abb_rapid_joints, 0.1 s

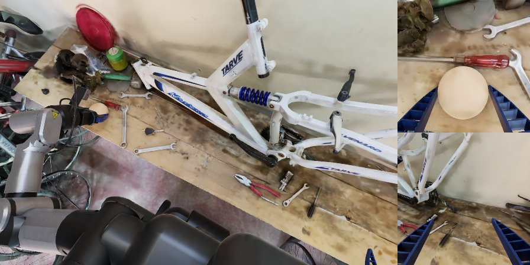R joints 52 -34 -58 -123 44 -57 20, 247 -415 225, 90 37 -25, 38 -92 0, 102. L joints 30 60 41 -88 -101 -63 -66, 248 642 21, 49 9 -86, 18 -98 1, 86. Camera 148 96 809, 27 14 -95, 46 -89 0
T_ROB_R: MoveAbsJ [51.9,-34.4,-58.0,-123.0,44.3,-56.7,19.6], vmax, fine, tool0;
T_ROB_R: g_MoveTo 102.2;
T_ROB_L: MoveAbsJ [30.1,60.0,40.6,-87.6,-100.6,-63.0,-65.8], vmax, fine, tool0;
T_ROB_L: g_MoveTo 85.6;

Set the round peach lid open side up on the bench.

T_ROB_R: MoveAbsJ [51.7,-32.9,-55.2,-126.5,43.2,-56.9,20.6], vmax, fine, tool0;
T_ROB_L: MoveAbsJ [34.1,62.5,47.7,-92.7,-96.7,-69.0,-70.0], vmax, fine, tool0;
T_ROB_L: g_MoveTo 74.8;
